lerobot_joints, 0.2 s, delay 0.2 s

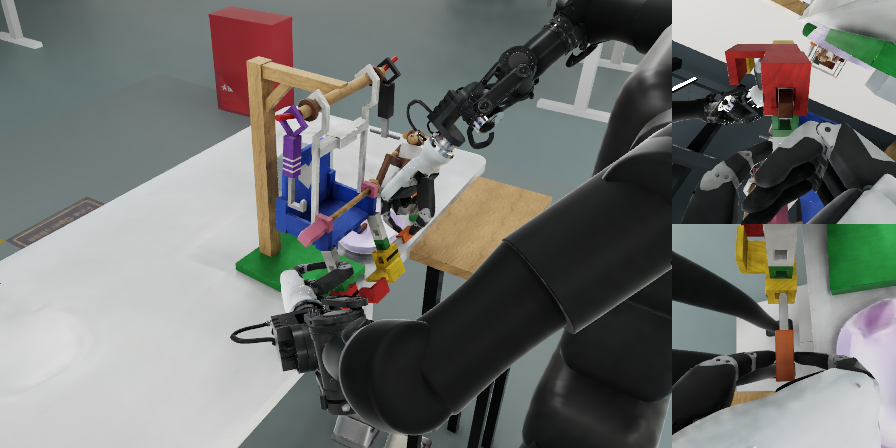R joints 73 -29 -16 85 -34 -4 -28, 389 -112 63, -31 53 -79, 92 -4 -38, 15, tips -4 112 202, -6 151 206, -16 119 142, -33 121 143, -50 129 144. L joints -36 31 -15 -71 26 -5 -12, 412 84 107, 4 -99 15, 92 -2 -40, 20, tips 40 112 198, 44 155 201, 41 120 137, 59 123 134, 77 131 132. Camera -9 727 686, 46 -70 -55, -83 -55 1
{"right_j1.pos": 73.4, "right_j2.pos": -29.1, "right_j3.pos": -15.9, "right_j4.pos": 85.5, "right_j5.pos": -33.9, "right_j6.pos": -4.5, "right_j7.pos": -28.4, "right_grip.pos": 16, "right_thumb_x.pos": -3.5, "right_thumb_y.pos": 111.8, "right_thumb_z.pos": 201.7, "right_index_x.pos": -6.1, "right_index_y.pos": 151.0, "right_index_z.pos": 206.4, "right_middle_x.pos": -15.6, "right_middle_y.pos": 118.9, "right_middle_z.pos": 142.4, "right_ring_x.pos": -32.6, "right_ring_y.pos": 121.5, "right_ring_z.pos": 142.6, "right_little_x.pos": -50.4, "right_little_y.pos": 129.2, "right_little_z.pos": 144.1, "left_j1.pos": -36.1, "left_j2.pos": 30.7, "left_j3.pos": -14.7, "left_j4.pos": -71.3, "left_j5.pos": 25.6, "left_j6.pos": -5.2, "left_j7.pos": -12.2, "left_grip.pos": 20, "left_thumb_x.pos": 40.5, "left_thumb_y.pos": 111.5, "left_thumb_z.pos": 197.9, "left_index_x.pos": 43.9, "left_index_y.pos": 155.5, "left_index_z.pos": 201.3, "left_middle_x.pos": 41.4, "left_middle_y.pos": 120.1, "left_middle_z.pos": 136.5, "left_ring_x.pos": 58.5, "left_ring_y.pos": 123.5, "left_ring_z.pos": 134.1, "left_little_x.pos": 76.6, "left_little_y.pos": 131.0, "left_little_z.pos": 132.0}

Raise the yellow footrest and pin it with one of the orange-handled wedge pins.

{"right_j1.pos": 76.6, "right_j2.pos": -28.7, "right_j3.pos": -17.8, "right_j4.pos": 86.0, "right_j5.pos": -31.8, "right_j6.pos": -4.4, "right_j7.pos": -28.3, "right_grip.pos": 0, "right_thumb_x.pos": -3.5, "right_thumb_y.pos": 111.7, "right_thumb_z.pos": 201.7, "right_index_x.pos": -6.2, "right_index_y.pos": 150.6, "right_index_z.pos": 206.2, "right_middle_x.pos": -15.6, "right_middle_y.pos": 118.9, "right_middle_z.pos": 142.4, "right_ring_x.pos": -32.6, "right_ring_y.pos": 121.5, "right_ring_z.pos": 142.6, "right_little_x.pos": -50.4, "right_little_y.pos": 129.2, "right_little_z.pos": 144.1, "left_j1.pos": -36.1, "left_j2.pos": 30.7, "left_j3.pos": -14.7, "left_j4.pos": -71.3, "left_j5.pos": 25.6, "left_j6.pos": -5.2, "left_j7.pos": -12.2, "left_grip.pos": 0, "left_thumb_x.pos": 40.4, "left_thumb_y.pos": 110.7, "left_thumb_z.pos": 198.2, "left_index_x.pos": 43.9, "left_index_y.pos": 155.4, "left_index_z.pos": 201.3, "left_middle_x.pos": 41.4, "left_middle_y.pos": 120.1, "left_middle_z.pos": 136.5, "left_ring_x.pos": 58.5, "left_ring_y.pos": 123.5, "left_ring_z.pos": 134.1, "left_little_x.pos": 76.6, "left_little_y.pos": 131.0, "left_little_z.pos": 132.0}
